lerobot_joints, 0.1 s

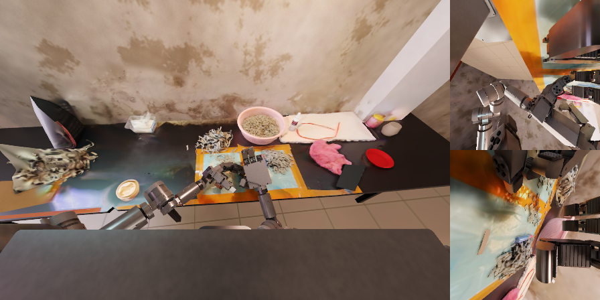R joints -99 103 -145 56 31 67 111, 467 -127 56, 58 -2 -81, -78 24 -57, 93, tips -57 -43 148, -89 -150 147, -64 -168 144, -6 -90 64. L joints -102 -83 -43 74 2 -6 89, 361 -48 79, -57 -82 -4, 62 -41 -67, 128, tips -61 47 147, -94 191 126, -73 218 120, -11 105 33. Torso joints 29. Base. Camera 60 0 715, 61 0 -79, 0 -100 0
{"right_j1.pos": -99.2, "right_j2.pos": 103.2, "right_j3.pos": -145.2, "right_j4.pos": 56.3, "right_j5.pos": 30.6, "right_j6.pos": 67.3, "right_j7.pos": 110.8, "right_grip.pos": 75, "right_thumb_x.pos": -57.2, "right_thumb_y.pos": -43.1, "right_thumb_z.pos": 147.9, "right_index_x.pos": -89.4, "right_index_y.pos": -150.0, "right_index_z.pos": 147.1, "right_middle_x.pos": -64.0, "right_middle_y.pos": -167.7, "right_middle_z.pos": 144.1, "right_ring_x.pos": -5.6, "right_ring_y.pos": -89.9, "right_ring_z.pos": 64.0, "left_j1.pos": -102.4, "left_j2.pos": -82.8, "left_j3.pos": -43.1, "left_j4.pos": 74.4, "left_j5.pos": 1.8, "left_j6.pos": -5.7, "left_j7.pos": 88.5, "left_grip.pos": 99, "left_thumb_x.pos": -61.0, "left_thumb_y.pos": 47.1, "left_thumb_z.pos": 146.5, "left_index_x.pos": -94.2, "left_index_y.pos": 191.0, "left_index_z.pos": 126.4, "left_middle_x.pos": -72.9, "left_middle_y.pos": 217.6, "left_middle_z.pos": 119.8, "left_ring_x.pos": -10.9, "left_ring_y.pos": 104.7, "left_ring_z.pos": 32.7, "t1.pos": 29.2, "forward.pos": 0.0, "left.pos": 0.0, "turn_left.pos": 0.0}

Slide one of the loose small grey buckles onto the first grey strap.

{"right_j1.pos": -99.2, "right_j2.pos": 103.2, "right_j3.pos": -145.2, "right_j4.pos": 56.3, "right_j5.pos": 30.6, "right_j6.pos": 67.3, "right_j7.pos": 110.8, "right_grip.pos": 76, "right_thumb_x.pos": -57.1, "right_thumb_y.pos": -42.9, "right_thumb_z.pos": 147.9, "right_index_x.pos": -89.4, "right_index_y.pos": -150.0, "right_index_z.pos": 147.1, "right_middle_x.pos": -64.0, "right_middle_y.pos": -167.6, "right_middle_z.pos": 144.1, "right_ring_x.pos": -5.6, "right_ring_y.pos": -89.9, "right_ring_z.pos": 63.8, "left_j1.pos": -102.4, "left_j2.pos": -82.8, "left_j3.pos": -43.1, "left_j4.pos": 74.4, "left_j5.pos": 1.8, "left_j6.pos": -5.7, "left_j7.pos": 88.5, "left_grip.pos": 99, "left_thumb_x.pos": -61.6, "left_thumb_y.pos": 47.0, "left_thumb_z.pos": 146.7, "left_index_x.pos": -94.2, "left_index_y.pos": 191.0, "left_index_z.pos": 126.4, "left_middle_x.pos": -72.9, "left_middle_y.pos": 217.6, "left_middle_z.pos": 119.8, "left_ring_x.pos": -11.0, "left_ring_y.pos": 104.7, "left_ring_z.pos": 32.3, "t1.pos": 29.2, "forward.pos": 1.1, "left.pos": -6.9, "turn_left.pos": -1.2}
